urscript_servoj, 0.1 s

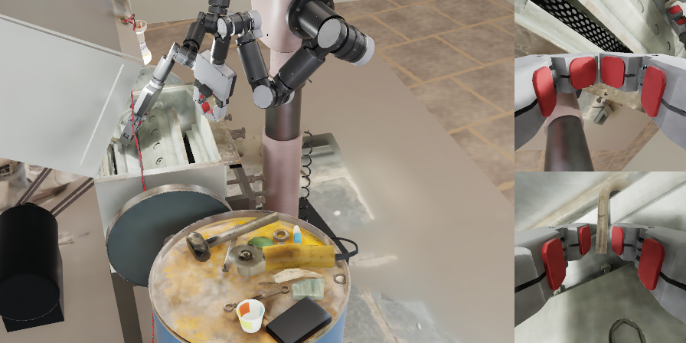R joints -68 111 -146 52 -23 -71 -78, 573 -199 -35, 50 -9 -86, -57 -78 -25, 33. L joints -124 -108 148 -112 -31 120 -107, 327 57 164, 5 -34 -94, 36 -87 34, 0. Torso joints 206. Base. Head -6 60. Camera 941 1857 1378, -32 -72 -61, -91 41 0
servoj([-1.1838, 1.9357, -2.5397, 0.9095, -0.3954, -1.2403, -1.3583]) # right
rq_move(175) # right
servoj([-2.1632, -1.8913, 2.5911, -1.9576, -0.5402, 2.1002, -1.8671]) # left
rq_move(255) # left
set_torso([0.206])
set_base([0.000, 0.000, 0.0000])
set_head([-0.1058, 1.0470])

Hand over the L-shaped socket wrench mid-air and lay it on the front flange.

servoj([-1.1806, 1.9366, -2.5389, 0.8947, -0.3954, -1.2293, -1.3542]) # right
rq_move(177) # right
set_base([0.000, 0.000, -0.0001])
set_head([-0.1032, 1.0470])
